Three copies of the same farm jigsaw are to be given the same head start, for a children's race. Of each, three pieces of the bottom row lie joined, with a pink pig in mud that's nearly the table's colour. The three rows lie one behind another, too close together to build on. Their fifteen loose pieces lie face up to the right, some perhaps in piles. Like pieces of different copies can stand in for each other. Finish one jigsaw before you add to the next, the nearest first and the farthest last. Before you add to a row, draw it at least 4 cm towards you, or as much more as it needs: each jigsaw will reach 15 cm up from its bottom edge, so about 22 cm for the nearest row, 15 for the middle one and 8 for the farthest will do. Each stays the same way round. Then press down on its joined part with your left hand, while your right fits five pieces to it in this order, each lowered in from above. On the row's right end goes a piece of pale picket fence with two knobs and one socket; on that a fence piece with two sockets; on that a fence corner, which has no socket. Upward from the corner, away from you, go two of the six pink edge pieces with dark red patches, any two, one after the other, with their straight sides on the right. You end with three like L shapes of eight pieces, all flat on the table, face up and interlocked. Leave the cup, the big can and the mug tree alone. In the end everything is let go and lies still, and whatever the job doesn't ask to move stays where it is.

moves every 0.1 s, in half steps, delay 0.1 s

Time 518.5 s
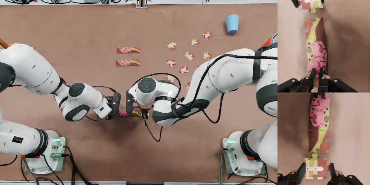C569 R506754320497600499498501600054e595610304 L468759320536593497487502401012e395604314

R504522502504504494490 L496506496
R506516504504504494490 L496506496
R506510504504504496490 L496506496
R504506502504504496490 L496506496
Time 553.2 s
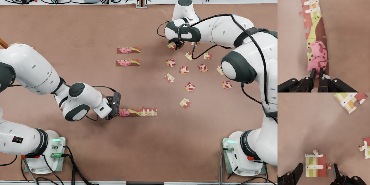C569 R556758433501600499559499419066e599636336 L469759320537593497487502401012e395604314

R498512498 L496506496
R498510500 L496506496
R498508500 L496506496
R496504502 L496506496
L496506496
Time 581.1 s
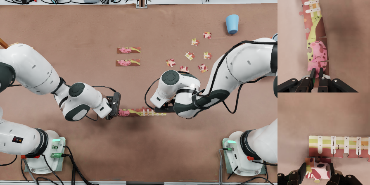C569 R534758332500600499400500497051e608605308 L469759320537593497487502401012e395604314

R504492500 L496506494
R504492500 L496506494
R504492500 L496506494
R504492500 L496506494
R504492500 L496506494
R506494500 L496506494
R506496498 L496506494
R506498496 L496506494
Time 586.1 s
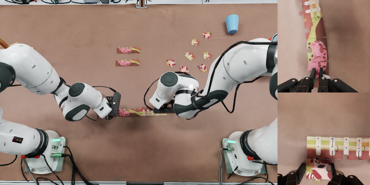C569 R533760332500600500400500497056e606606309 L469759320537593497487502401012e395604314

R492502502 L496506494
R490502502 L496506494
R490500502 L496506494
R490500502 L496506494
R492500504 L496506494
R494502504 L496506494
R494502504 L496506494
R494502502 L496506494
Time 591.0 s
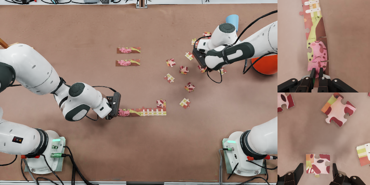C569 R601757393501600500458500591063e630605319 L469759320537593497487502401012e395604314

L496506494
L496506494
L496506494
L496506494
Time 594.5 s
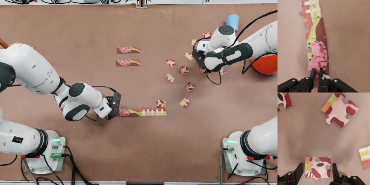C569 R601760392500600500458500591063e629607321 L469759320537593497487502401012e395604314

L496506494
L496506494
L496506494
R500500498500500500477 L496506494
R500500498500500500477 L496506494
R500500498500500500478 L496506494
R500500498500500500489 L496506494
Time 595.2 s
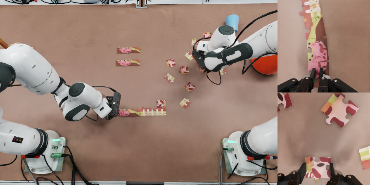C569 R601760392500600500458500591051e629607321 L469759320537593497487502401012e395604314

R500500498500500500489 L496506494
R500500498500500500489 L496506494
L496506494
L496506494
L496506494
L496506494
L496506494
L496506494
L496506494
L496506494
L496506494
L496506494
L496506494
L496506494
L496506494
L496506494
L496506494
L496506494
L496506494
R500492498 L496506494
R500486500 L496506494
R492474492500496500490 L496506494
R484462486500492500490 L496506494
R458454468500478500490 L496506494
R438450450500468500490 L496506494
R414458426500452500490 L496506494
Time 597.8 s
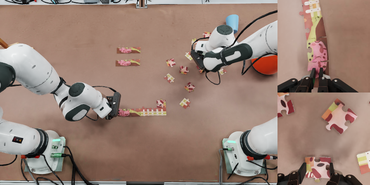C569 R596758391500600500454500589051e628606319 L469759320537593497487502401012e395604314

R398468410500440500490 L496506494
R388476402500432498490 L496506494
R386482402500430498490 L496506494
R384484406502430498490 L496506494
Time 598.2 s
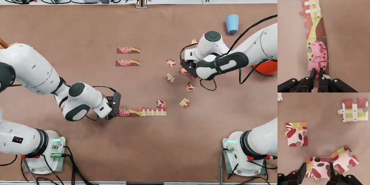C569 R579755378500600499432500573051e624603314 L469759320537593497487502401012e395604314

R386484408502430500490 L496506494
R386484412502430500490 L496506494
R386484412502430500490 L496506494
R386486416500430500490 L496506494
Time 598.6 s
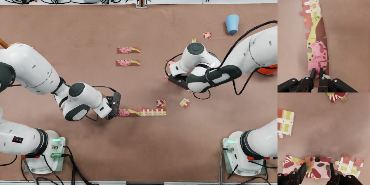C569 R559755363500600500411500546051e619603311 L469759320537593497487502401012e395604314

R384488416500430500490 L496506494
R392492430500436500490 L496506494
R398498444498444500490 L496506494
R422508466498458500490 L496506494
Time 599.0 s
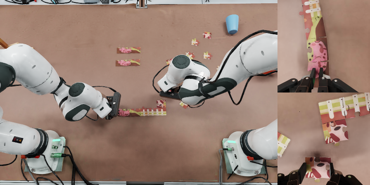C569 R543753348500600501401500515051e614603309 L469759320537593497487502401012e395604314

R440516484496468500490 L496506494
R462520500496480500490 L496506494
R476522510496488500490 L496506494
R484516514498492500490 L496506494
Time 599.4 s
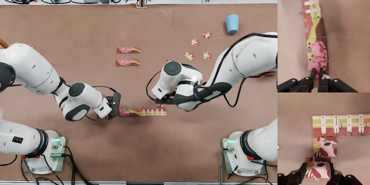C569 R536755342500600501400500502051e611605310 L469759320537593497487502401012e395604314

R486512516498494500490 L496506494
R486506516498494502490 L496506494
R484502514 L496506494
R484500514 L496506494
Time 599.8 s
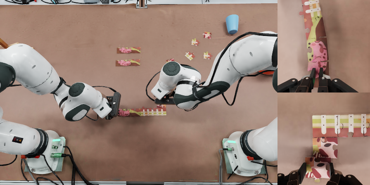C569 R536757343501600500400501501051e610606312 L469759320537593497487502401012e395604314

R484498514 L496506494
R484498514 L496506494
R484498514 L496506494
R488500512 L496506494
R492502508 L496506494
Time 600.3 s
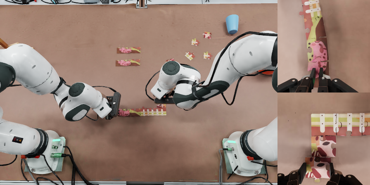C569 R535757344500600500400500499051e610606313 L469759320537593497487502401012e395604314

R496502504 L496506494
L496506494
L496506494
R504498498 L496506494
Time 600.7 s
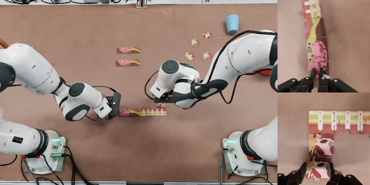C569 R534757345499600500400499498051e609607314 L469759320537593497487502401012e395604314

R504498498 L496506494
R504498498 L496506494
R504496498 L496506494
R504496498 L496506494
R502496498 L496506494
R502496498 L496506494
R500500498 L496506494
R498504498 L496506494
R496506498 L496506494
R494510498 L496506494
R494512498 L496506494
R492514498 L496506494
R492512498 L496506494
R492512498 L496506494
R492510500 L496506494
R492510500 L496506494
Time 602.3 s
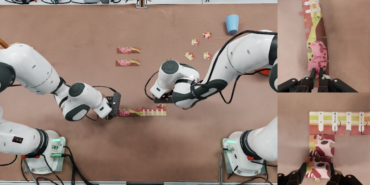C569 R534758344500600499400500498051e609608314 L469759320537593497487502401012e395604314

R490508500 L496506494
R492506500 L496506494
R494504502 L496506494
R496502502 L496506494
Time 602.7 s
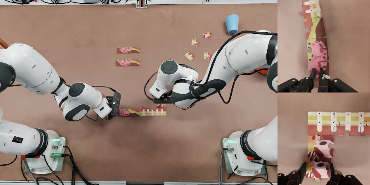C569 R533759344500600499400500498051e608608315 L469759320537593497487502401012e395604314

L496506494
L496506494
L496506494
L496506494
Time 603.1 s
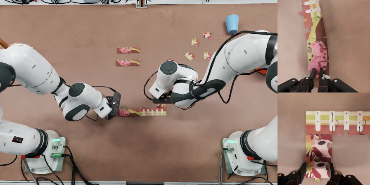C569 R533759344500600499400500498051e608609315 L469759320537593497487502401012e395604314

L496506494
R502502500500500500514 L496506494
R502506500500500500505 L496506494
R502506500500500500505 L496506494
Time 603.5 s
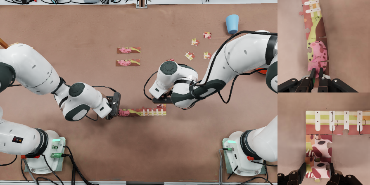C569 R533759344500600500400500498056e608609315 L469759320537593497487502401012e395604314

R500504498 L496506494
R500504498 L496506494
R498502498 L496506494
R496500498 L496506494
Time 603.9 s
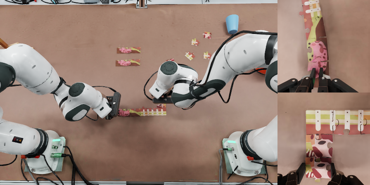C569 R533760344500600499400500498056e608609315 L469759320537593497487502401012e395604314

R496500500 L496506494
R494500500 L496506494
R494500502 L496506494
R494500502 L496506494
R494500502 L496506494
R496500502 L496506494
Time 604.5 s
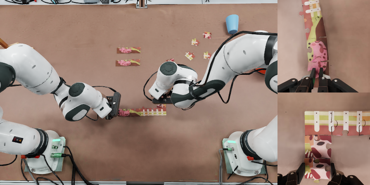C569 R532760344499600500400499498056e607609315 L469759320537593497487502401012e395604314

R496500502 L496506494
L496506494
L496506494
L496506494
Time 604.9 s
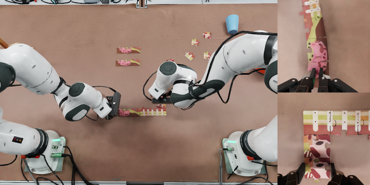C569 R532760344499600500400499498056e607609316 L469759320537593497487502401012e395604314

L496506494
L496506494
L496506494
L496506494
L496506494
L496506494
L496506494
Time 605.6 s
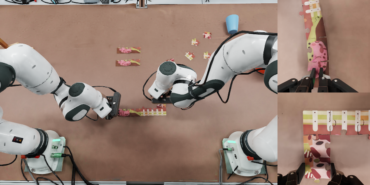C569 R532760344500600499400500498056e607610316 L469759320537593497487502401012e395604314

L496506494
R500490500500500500510 L496488494
R500482500500500500510 L496470494
R506468506500506500509 L494442494
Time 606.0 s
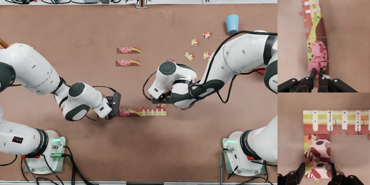C569 R532760344500600499400500498061e607609316 L469759320537593497487502401012e394604314

R514454510500514500500 L492416498
R534448524500534500500 L482412510502498506518
R552446534500552500500 L468420518506496510518e406450418
R574456550500576500500 L460452532508496514518
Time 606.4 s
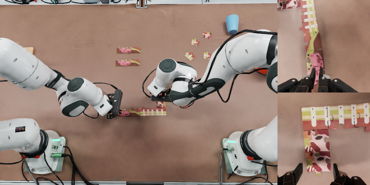C569 R532756348500600500400500507066e609608315 L474748318541591491485497401018e383601313

R594470556498592500500 L460482542510494518506
R606482562498602502500 L468504570508494522500
R610488562498606502500 L486510594508494524500
R608488564500608504500 L502504632508494526500
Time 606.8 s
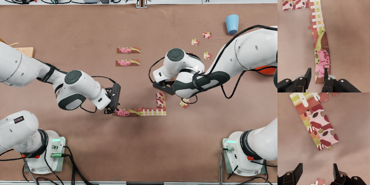C569 R543753358502600500413501550066e613605313 L470744324537592492488497401030e376599310

R602488562500608504500 L514500656510494526500
R600486562500608506500 L521494666508494526500
R598486562502608506500 L527490666506494524500
R596486562502608506500 L529490662504494524500
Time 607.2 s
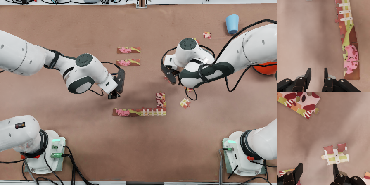C569 R558754371503600500453502588066e616605313 L471745347527596496492498400030e380601314

R596486562502608506500 L532494658500492522500
R592486562502608506500 L534498656498490520500
R590486566502608506500 L538500658496490520500
R588486570502610506500 L538500660496488520500
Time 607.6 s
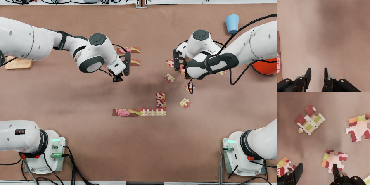C569 R573754381503600500506500600066e619604315 L474744371516599498494499400030e385607322

R586486574502610506500 L541500664496488520500
R584490574502610506500 L540498658498488518500
R584494574500608506500 L540494650498488518500
R582498574498608506500 L536492622500490514500
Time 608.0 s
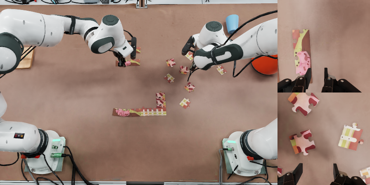C569 R587752393503600501558497581066e622605316 L477745393507600496498496400030e390618333

R582502578498608508500 L530488598500492512500
R582506580498608508500 L524486564502494508500
R582508580500608506500 L516482540502496506500
R574508574498600506500 L508484524
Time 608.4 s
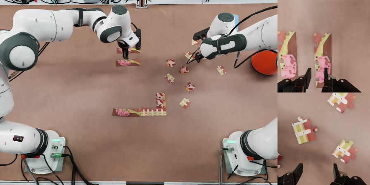C569 R601751404502600501592497538066e623606319 L481747406502600495501495400030e396629340

R564508566498590506500 L504486516
R544510552498568506500 L500500512
R530512538500550506500 L500514512
R512518522500532508500 L504526512
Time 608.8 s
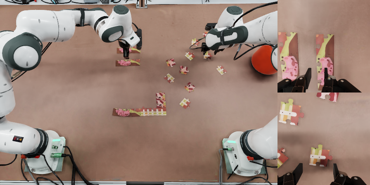C569 R611751414503600500600497497066e624610324 L481749407501600495501495400030e397631341

R502524510500518508500 L508532512
R498526506500510508500 L512524514504496500500
R498528506500508506500 L512512516504496500500
R498524508502506506500 L512494518506494500500
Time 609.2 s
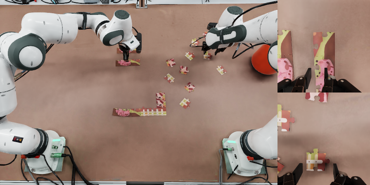C569 R613754415503600499599497488066e623611326 L480757406500600493500493400030e398634343

R496520510502506506500 L510482518506494498500
R496512510502506506500 L510476518506494498500
R496506508502504508500 L508474516506496500500
R496504508502504508500 L508474516506496500500
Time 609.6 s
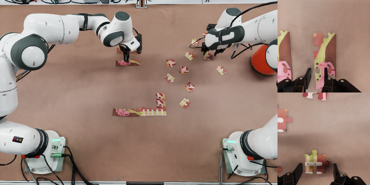C569 R613757415503600499599497488066e623613327 L480759407500600493501493400030e399636343

R496502506502504508500 L508474514506496500500
R496504506502504508500 L506476510504496500500
R498504506502502506500 L504480504
R500504504 L500486500
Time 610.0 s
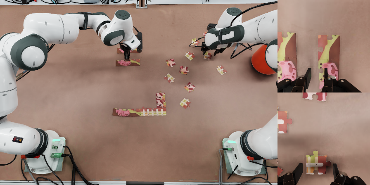C569 R612757415501600499599498485066e623613328 L482757409501600496502496400030e399636343

L496492496
L492494496
L492496496
L492498496
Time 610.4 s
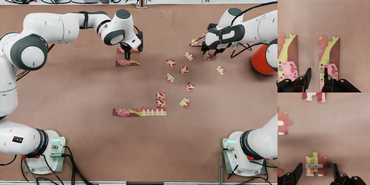C569 R613757416500600500599500485066e624613328 L482756409501600496503496400030e399636343

L494498496
L496500496
L496500496
L498500496
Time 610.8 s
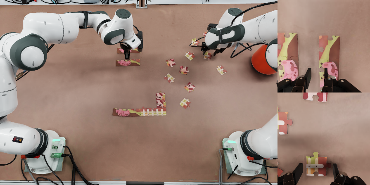C569 R612757416500600500599500486066e624613328 L482755409500600496503496400030e399635343

L498502496
L498502496
L498502496
hold
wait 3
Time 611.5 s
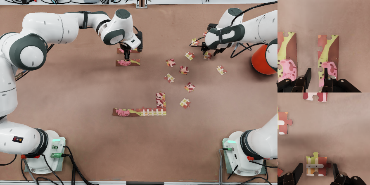C569 R612757416500600500599500486066e624613328 L481756408500600495503495400030e398635343

hold
R502502500 L500508498
R502504500 L500514494
R502506500 L502520494
R502510500 L502520492
R502514500 L502520492
R502516500 L502518494
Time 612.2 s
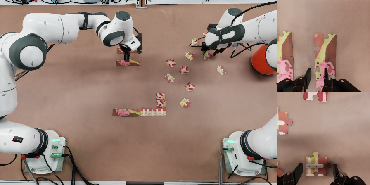C569 R612757416500600500599500486066e624613328 L481757407499600495502495400030e398635343

R502516500 L502516496
R502514500 L502514500
R500512500 L504512502
R500510500 L504510504
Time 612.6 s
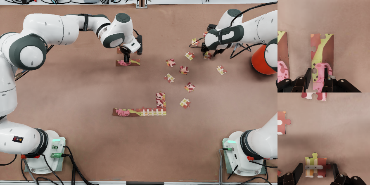C569 R613759416500600500599500486066e623614329 L481759405500600495502495400030e398635343

R500508500 L504510504
R500506500 L504510506
R500506500 L504508506
R500506500 L504508506
R500504500 L504508508
L502508506
L502508506
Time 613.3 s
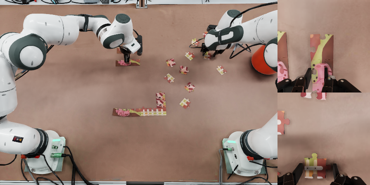C569 R613760416500600500599500486066e623614329 L481759405500600495502495400030e398635343

L502506504
L504504502
L506504500
L506504500
L504504500
L504502502
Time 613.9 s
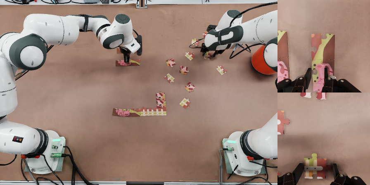C569 R613760416500600500599500486066e623614329 L481760405500600496503496400030e398635343

hold
L502500504
L502500504
L502500504
L502500504
L502500504
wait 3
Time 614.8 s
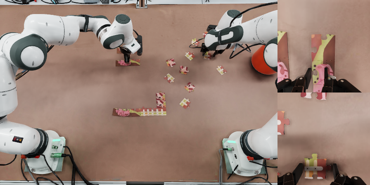C569 R613760416500600500599500486066e623614329 L481760405500600496503496400030e398636343

hold
hold
hold
hold
R500502500
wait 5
R500502500500500500477
R500502500500500500477
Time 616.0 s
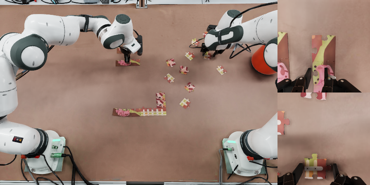C569 R613760416500600500599500486065e623614329 L481760406500600496503496400030e399636343

R500502500500500500478
R502506498500500500494
R502508496
R502508496
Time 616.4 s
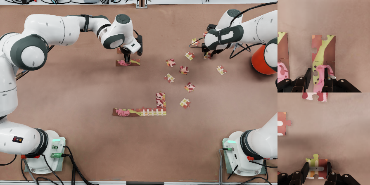C569 R612759416500600500599500486042e623614329 L481760406500600496503496400030e399636343

R502506496
R502506496
R502506496
R502506496
R502506496
R502506496
R502506496
R502506496
R502506496
R502506496
R502506496
R502506496
R502506496
R502506496
R502506496
R502506496
R502506496
R502506496
R502504496
R502500496
R502496496
R502492496
R502488496500500500523
R502486496500500500523
R502486496500500500521
R500482498500500500509
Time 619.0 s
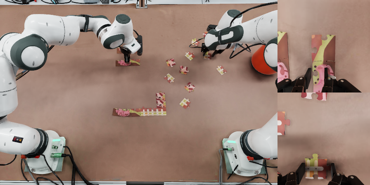C569 R613760416500600500599500486061e623615329 L481760406500600496503496400030e399636343

R498478500
R496476502
R496476502
R496476502
R496476502
R496476502
